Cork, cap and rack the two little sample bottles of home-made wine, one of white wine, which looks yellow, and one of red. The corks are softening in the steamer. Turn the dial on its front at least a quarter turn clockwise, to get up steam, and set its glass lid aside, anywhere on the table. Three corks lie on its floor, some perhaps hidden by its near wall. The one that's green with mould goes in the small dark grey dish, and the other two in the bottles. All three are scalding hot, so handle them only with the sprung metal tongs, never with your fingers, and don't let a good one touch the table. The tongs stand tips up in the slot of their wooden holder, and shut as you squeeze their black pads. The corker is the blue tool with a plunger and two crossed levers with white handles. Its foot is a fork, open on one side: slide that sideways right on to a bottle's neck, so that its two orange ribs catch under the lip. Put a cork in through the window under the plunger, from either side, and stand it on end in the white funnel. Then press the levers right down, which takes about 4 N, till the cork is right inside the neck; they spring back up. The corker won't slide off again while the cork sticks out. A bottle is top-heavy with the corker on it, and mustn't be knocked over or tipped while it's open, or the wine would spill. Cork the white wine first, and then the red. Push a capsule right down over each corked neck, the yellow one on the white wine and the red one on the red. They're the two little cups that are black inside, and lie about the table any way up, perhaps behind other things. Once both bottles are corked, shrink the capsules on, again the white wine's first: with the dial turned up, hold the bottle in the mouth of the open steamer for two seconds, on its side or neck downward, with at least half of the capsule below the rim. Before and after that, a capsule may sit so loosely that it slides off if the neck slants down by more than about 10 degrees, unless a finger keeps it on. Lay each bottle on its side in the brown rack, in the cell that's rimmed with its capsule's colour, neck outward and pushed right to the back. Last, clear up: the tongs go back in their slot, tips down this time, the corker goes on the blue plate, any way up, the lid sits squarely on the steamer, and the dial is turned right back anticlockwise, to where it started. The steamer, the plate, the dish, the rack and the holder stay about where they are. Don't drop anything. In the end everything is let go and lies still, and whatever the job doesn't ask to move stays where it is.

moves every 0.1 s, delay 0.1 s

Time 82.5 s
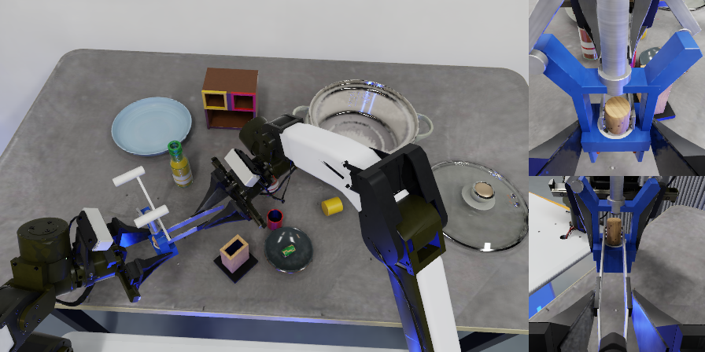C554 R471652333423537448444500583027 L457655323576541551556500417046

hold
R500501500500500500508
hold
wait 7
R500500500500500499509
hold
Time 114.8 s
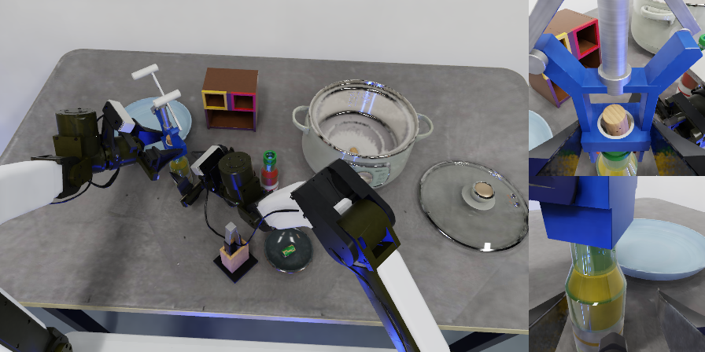C554 R454670381420523556557501582066 L455650376574539555559501420046

R493495491500495502500
R493494492501496502500
R494494494501497502500
R496496496
R498497497
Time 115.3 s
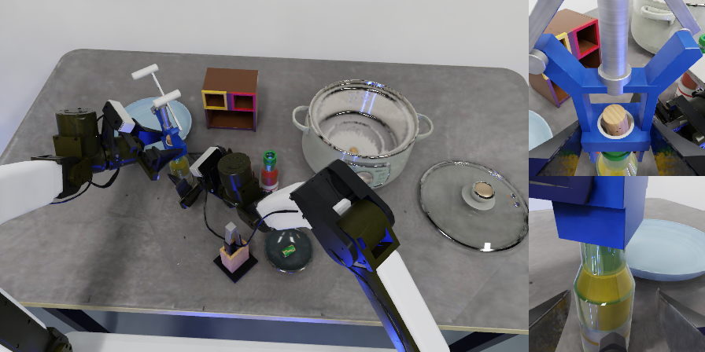C554 R453670379419522554555501583066 L455650376574539555559501420046

R499498499
hold
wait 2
R512496493
R524493486
R526478483500500499500
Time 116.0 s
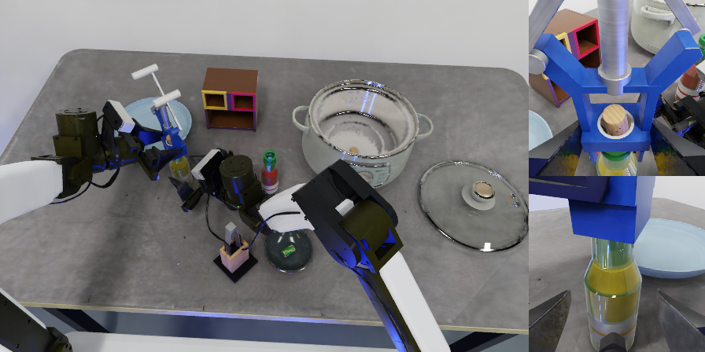C554 R455669376418523553554502584066 L455650376574539555559501420046

R523467483500501498500
R513456482500500495492
R507455483499501493492
R505456483498501492484
R506457485497502491484
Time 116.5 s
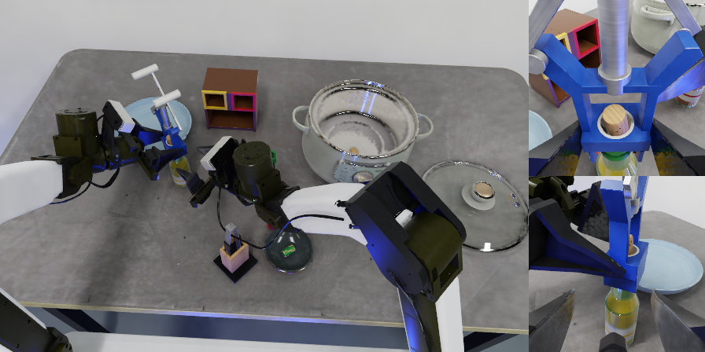C554 R462648367419525552554500584056 L455650376574539555559501420046

R506455489497502492484
R507452490498502493484
R507453493499503493484
R507452495499503494484
R506451502500504496484
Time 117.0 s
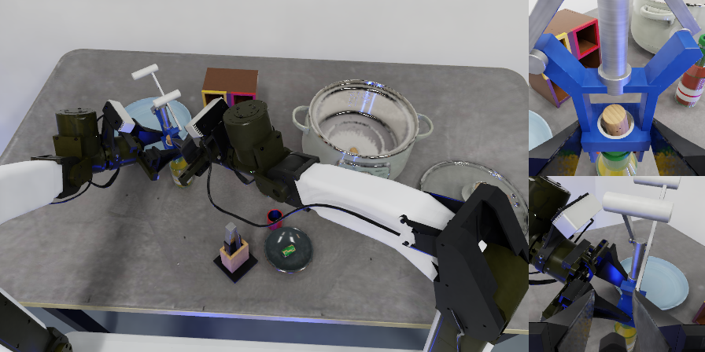C554 R463623362422533553556497583026 L455650376574539555559501420046

R506451507500504497486
R495464515497499499489
R484476521494495501491
R487497515494495500494
R496505504496498499500
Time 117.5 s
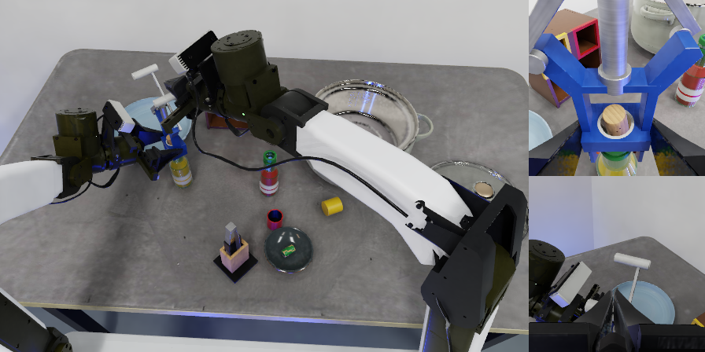C554 R460603369422534552555500583000 L455650376574539555559501420046

hold
hold
hold
R493503505
R485508509
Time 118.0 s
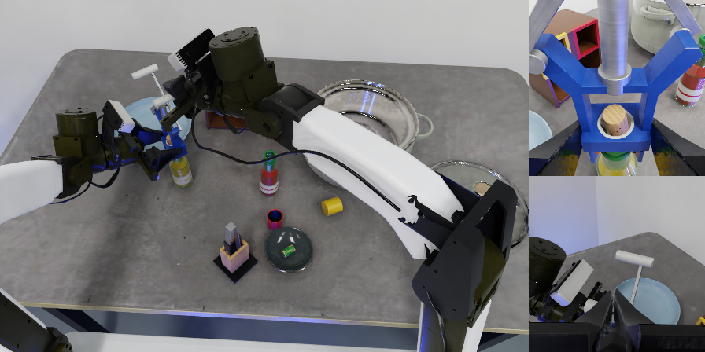C554 R460604369421535551555501584000 L455650376574539555559501419046

R490516504
R499519497
R506517493
R508523491
R508529491
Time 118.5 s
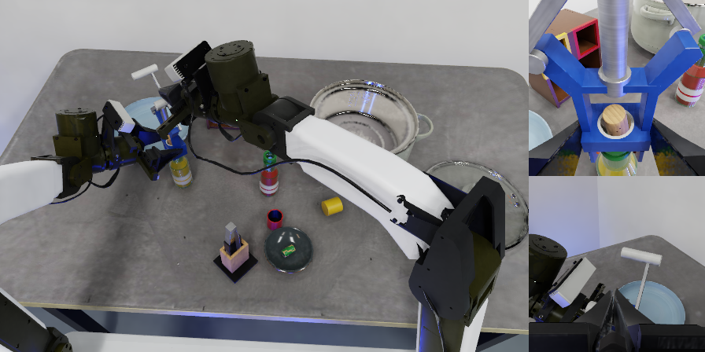C554 R458609368420532551554501584000 L455650376574539555559501419046

R508531492498500497500
R507528493
R506523494
R505522496
R505523497
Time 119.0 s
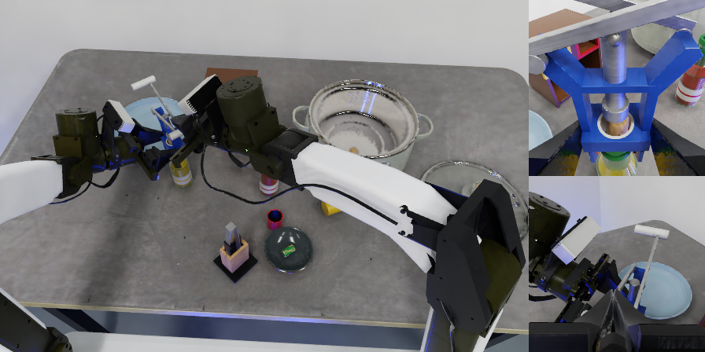C554 R461620364421535550554501584000 L455650376574539555559501420046

R504523498
R503523500
R502527501
R502532502
R502527502498501497500
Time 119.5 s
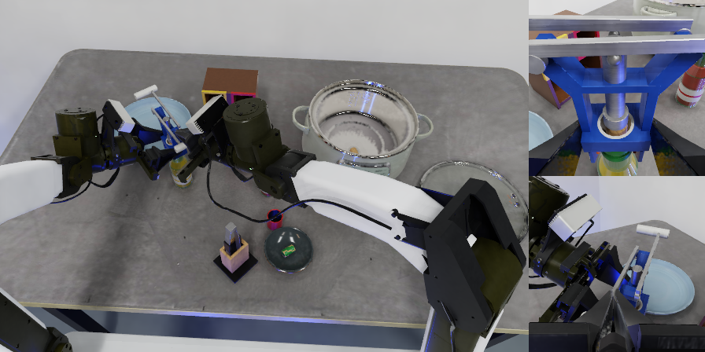C554 R461628364420532551554500584000 L455649377574539555559502419046

R502523503498501497500
R501520504
R501524504498501498500
R502520503498501497500
R502517502498501497500
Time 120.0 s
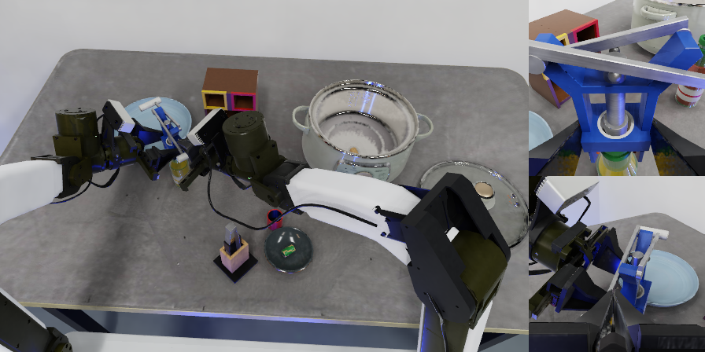C554 R461634365420532551554501584000 L455650377574539555559501419046

R503517502498501497500
R502520503498501497500
R502521503498501497500
R502521502498501497500
R503520502498501497500
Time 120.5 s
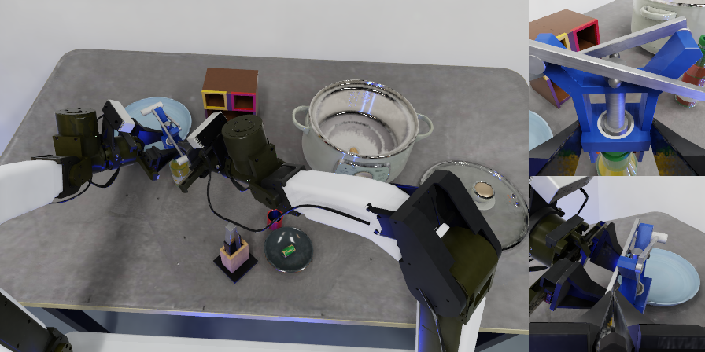C554 R460637366420531551554500584000 L455650377574539555559501419046

R504518501497501496500
R504517500497500496500
R504517500497501496500
R504516500497501496500
R504516500497501496500
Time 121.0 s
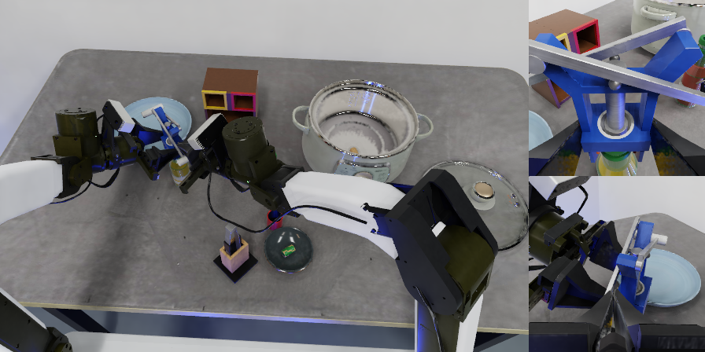C554 R460638366420530551554500584000 L455650377574539555559501419046

R504516500497500496500
R503513500498500497500
R502509500
R502506501
R502506501
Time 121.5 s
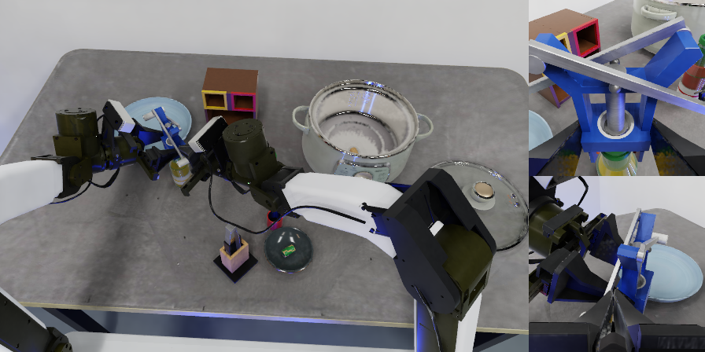C554 R460640366420532550553501585000 L455650377574540555559501420046

R502505501
R508502492
R515499484
R518497480
R517494480
